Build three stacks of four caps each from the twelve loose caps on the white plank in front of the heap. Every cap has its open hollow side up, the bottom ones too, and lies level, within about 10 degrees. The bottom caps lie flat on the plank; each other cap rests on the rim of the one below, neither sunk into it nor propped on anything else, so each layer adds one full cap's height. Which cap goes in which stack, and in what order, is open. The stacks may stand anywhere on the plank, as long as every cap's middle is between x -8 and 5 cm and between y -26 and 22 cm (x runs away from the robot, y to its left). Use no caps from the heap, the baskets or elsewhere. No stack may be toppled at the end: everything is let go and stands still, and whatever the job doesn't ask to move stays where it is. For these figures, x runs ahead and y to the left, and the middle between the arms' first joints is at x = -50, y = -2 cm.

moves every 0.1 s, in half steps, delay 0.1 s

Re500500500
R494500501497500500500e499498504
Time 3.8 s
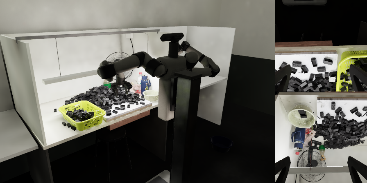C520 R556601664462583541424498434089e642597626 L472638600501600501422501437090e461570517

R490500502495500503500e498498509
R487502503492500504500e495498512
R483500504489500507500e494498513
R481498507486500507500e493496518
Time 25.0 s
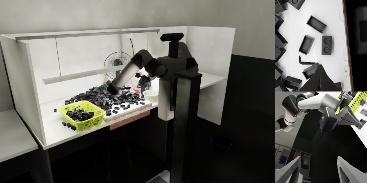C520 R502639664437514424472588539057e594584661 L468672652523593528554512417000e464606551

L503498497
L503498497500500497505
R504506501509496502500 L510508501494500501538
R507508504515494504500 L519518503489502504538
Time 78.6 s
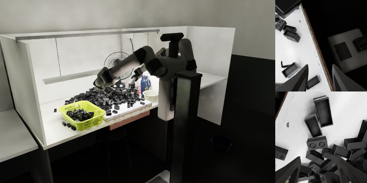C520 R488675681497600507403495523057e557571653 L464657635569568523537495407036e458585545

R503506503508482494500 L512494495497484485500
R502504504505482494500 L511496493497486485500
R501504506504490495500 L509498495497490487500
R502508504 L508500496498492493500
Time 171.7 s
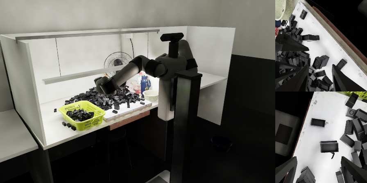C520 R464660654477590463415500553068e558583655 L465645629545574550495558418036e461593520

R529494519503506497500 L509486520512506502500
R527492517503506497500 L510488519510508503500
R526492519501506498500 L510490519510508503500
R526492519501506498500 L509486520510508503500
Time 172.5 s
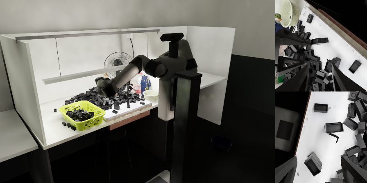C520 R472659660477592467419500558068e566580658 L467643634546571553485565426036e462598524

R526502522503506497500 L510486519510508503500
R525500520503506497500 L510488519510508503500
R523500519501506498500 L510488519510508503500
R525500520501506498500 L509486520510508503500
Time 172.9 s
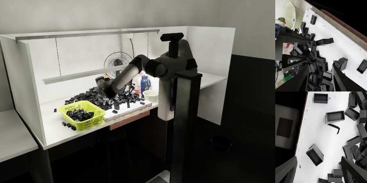C520 R477659665477593470421500561068e569578659 L469642637547569555480569430036e462600527

R518502515 L507486516509506502500
R517502514503504497500 L507488516509506502500
R517504517 L509488518509506502500
R521506522503506497500 L510486519512508502500
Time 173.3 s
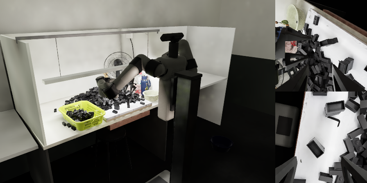C520 R480659668477593471422500563068e571578659 L470641639547568556475571434036e463603529

R524508525503506497500 L510486519512508502500
R522508524503506497500 L510488519510508503500
R522510524503506497500 L512486520510508503500
R522510524503506497500 L512484520510508503500
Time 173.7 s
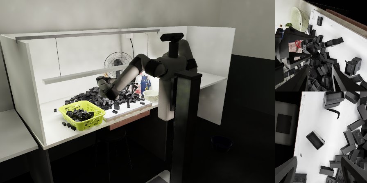C520 R483660672477594473424500565068e573577660 L472640642549566557470574440036e463605532

R520508519 L508486515507506501500
R519512521503504497500 L507486514509506502500
R518516523503506497500 L508488515509508502500
R519520527503506497500 L513488519512508502500
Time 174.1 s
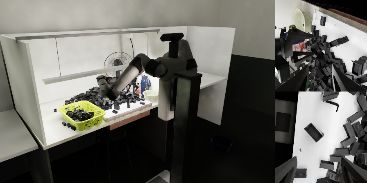C520 R486661676478594475426500567068e574577660 L473639645550565558466576445036e463606535

R519520527503506497500 L512486520510508503500
R518518528504506498500 L513486519510510503500
R517516527504504498500 L510488519509508502500
R517514527504504498500 L513486519510508501500
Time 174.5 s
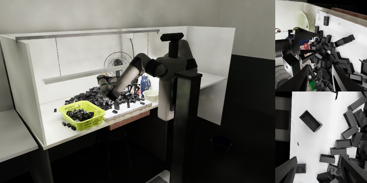C520 R489665680479595478429500570068e575578660 L474638648551563559461578451036e464608538

R512510520 L510488513509506502500
R506514518501504498500 L505490507506504499500
R502518520501506498500 L503492503
R502522520503506497500 L505492504
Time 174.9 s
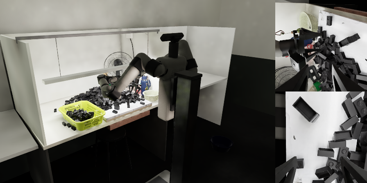C520 R492668685479596480431500573068e575579660 L475637649552561559459579454036e464610540

R497520510 L505490504
R495516509502502501500 L505492504
R498516512503504500500 L505492504
R500516513 L506492502
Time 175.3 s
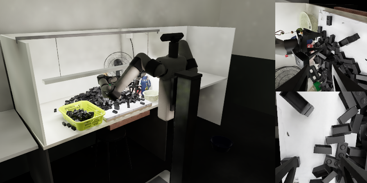C520 R492671688480596482433500574068e573582659 L475637649552561559459579454036e464609541

R497514510 L506492502
R498512509501502498500 L506492502
R499512507 L506492502
R499508504 L506492502
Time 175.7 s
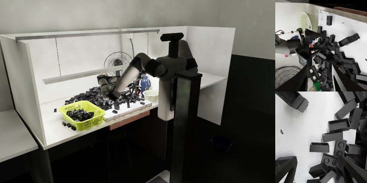C520 R492674691480597484435499576068e571583659 L475637650552561559459579455036e464610541

R500508503 L506494502
R502510501 L504496501
R500510500 L504496501
R500510497 L504498501
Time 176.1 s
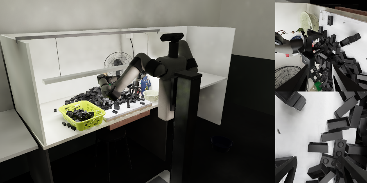C520 R492676691481597484435499576068e570584659 L475637650552561560459579455036e464609541

R498508499
R498510499
R500510500 L503498500
R498510499
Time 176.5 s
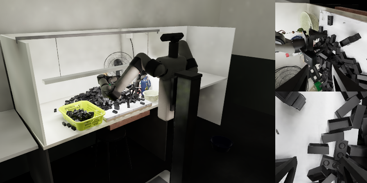C520 R492678691481597484435500576068e570585658 L475637650552561560459579455036e464609541

R497508500
R497508500
R497508500
R499506502
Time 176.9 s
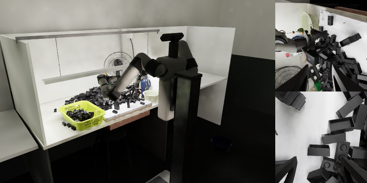C520 R492679691481597484435500576068e569586658 L475637650553561560459580455036e464609541

hold
hold
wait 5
R499514494500506500495
R499526492500508500495
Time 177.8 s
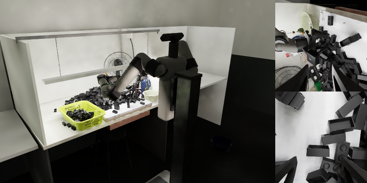C520 R492680691480597484435499576068e569587658 L475637650553561560459580455036e464609541

R499530486498508499490
R502518491498506499490
R501512498500504500492
R502512501
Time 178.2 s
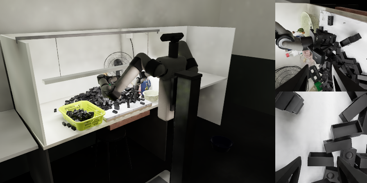C520 R491684689479597484437499578054e568590657 L475637650553561560459580455036e464609541

R503516500
R501516498
R500512500
R500510500
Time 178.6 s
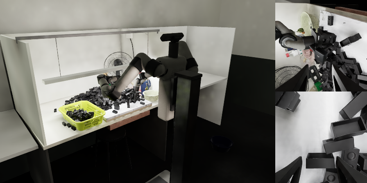C520 R492687690480597485439499579053e567591656 L475637650553561560459580455036e464609541

R500510500
R501508498
hold
hold
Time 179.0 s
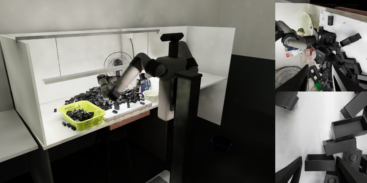C520 R492689690480597485439499579053e566592656 L475637650553561560459580455036e464610541

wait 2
R498500499500500500495 L506506508
R498500499500500500495 L513514516
R498500499500500500490 L513514516
R500500500500500500490 L508512506
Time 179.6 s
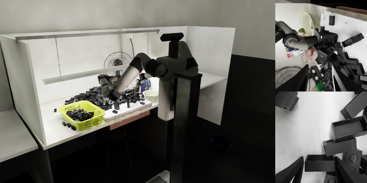C520 R492689690480597485439499579046e566592656 L477637652553560560458580457036e465610542

R500500500500500500490 L499508502
R500500500500500500490 L500506500
R500500500500500500495 L500508500
R503498503500500500495 L500506500
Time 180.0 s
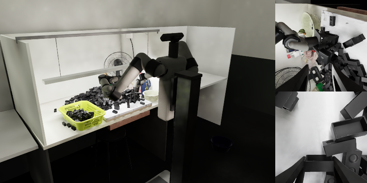C520 R492689690480597485439499579042e566592656 L477637652553560560458580457036e465611543

R506494505500500500495 L500506500
R506482505500500500505 L500506500
R504472501 L500506500
R503466503 L500506500
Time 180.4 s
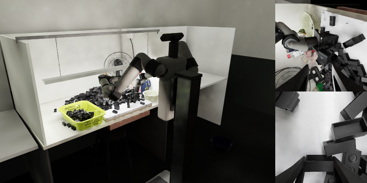C520 R491687689479597485438499578042e567592656 L477637652553560560458580457036e465611543

R505466504 L500506500
R506474502 L500506500
R505474497494500501500 L497506500
R506472492492498504500 L500504500
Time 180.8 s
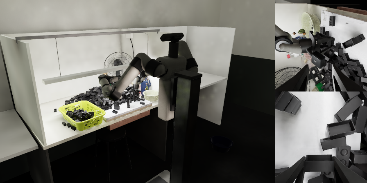C520 R491681690477596485438498578042e569588658 L477637652553560560458580456036e465611543

R506470492492498504500
R505468491491498505500
R503468487491496505500
R502468488492496506500
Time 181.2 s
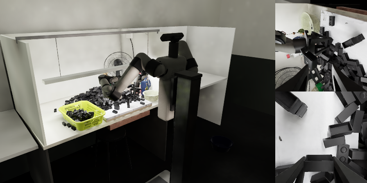C520 R491676689474595481437499578042e573586659 L477638652553560560458580456036e465611543

R502466491492496506500
R504476493493498505500
R503476490493498505500
R499470486492498506500
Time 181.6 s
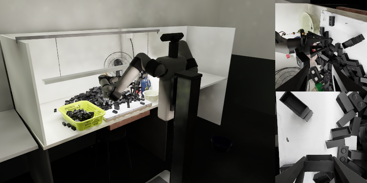C520 R492672687471593476436499577042e576584660 L477638652553560560459580456036e465611543

R499466486492498506500
R499466486492498506500
R500466484491496508500
R500466484491496508500
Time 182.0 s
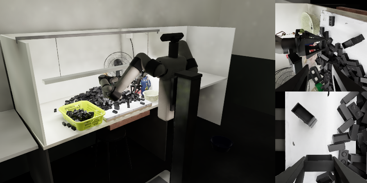C520 R491667684467590472435499576042e580582660 L477638652553560560459580456036e465611543

R502468486491498505500
R501474490493498505500
R497472487493496505500
R498470483492496506500
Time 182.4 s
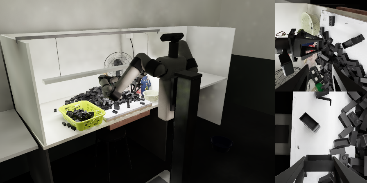C520 R491662682463587468434500575042e582580661 L477638652553560560459580456036e465611543

R498468480491496508500
R498468483491498508500
R498468483492498506500
R500468482492496506500
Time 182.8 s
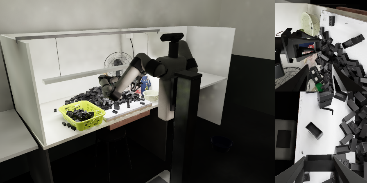C520 R490657678460584463432500574042e585579661 L477638652553560560459580456036e465611543

R498466480491496508500
R500474487493498505500
R500478484493498505500
R497474479492496506500
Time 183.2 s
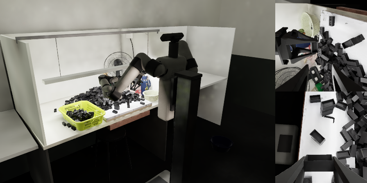C520 R490653676456580459431500573042e587578661 L477638652553560560459580456036e465611543

R494470476491496508500
R495472478492496506500
R498474477492496506500
R499474476491496508500
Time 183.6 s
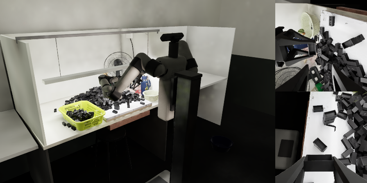C520 R488648672453576455430499571042e589577661 L477638652553560560459580456036e465611543

R498472477491496508500
R498478483493498505500
R495486481493498505500
R494490476492498506500
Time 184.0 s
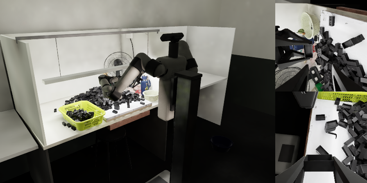C520 R487644668451572451429499570042e591576661 L477638652553560560459580456036e465611543

R491492474492496506500
R491492477492498506500
R490490481492498506500
R490490481493498505500
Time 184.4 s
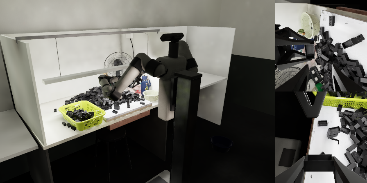C520 R486643664449568447427499569042e591578661 L477638652553560560459580456036e465611543

R491492482495498503500
R494494482493498505500
R493492484495498506500
R493494484496500505500
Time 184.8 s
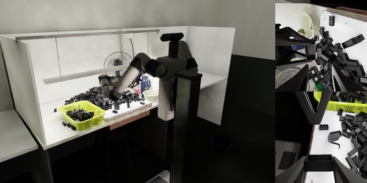C520 R485643662448565445427499568042e591578661 L477638652553560560459580456036e465611543

R492492485496500505500
R496494486495498503500
R498496490
R495496491
